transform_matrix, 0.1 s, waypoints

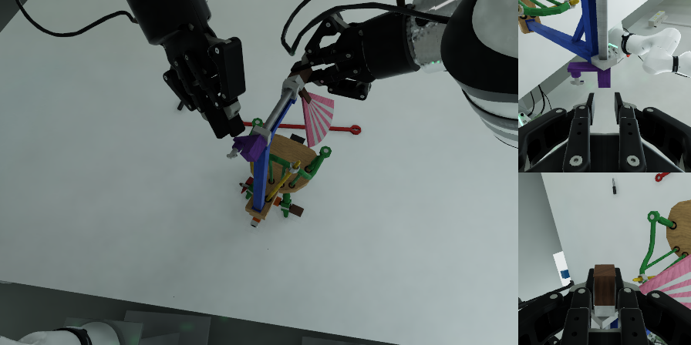R 488 -16 432, 24 72 -65, -23 -61 -76, 21. L 342 74 469, -52 -47 -72, -27 -70 66, 27. Camera 140 8 756, 45 5 -89, 14 -99 1
right matrix: 0.944 -0.230 0.238 0.488 -0.330 -0.608 0.722 -0.016 -0.021 -0.760 -0.649 0.432; gripper: 0.021
left matrix: 0.812 -0.275 -0.515 0.342 -0.536 -0.699 -0.472 0.074 -0.231 0.660 -0.715 0.469; gripper: 0.027

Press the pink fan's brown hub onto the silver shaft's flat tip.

right matrix: 0.948 -0.217 0.234 0.487 -0.319 -0.605 0.729 -0.016 -0.017 -0.766 -0.643 0.433; gripper: 0.000
left matrix: 0.818 -0.263 -0.512 0.348 -0.524 -0.708 -0.473 0.079 -0.238 0.655 -0.717 0.477
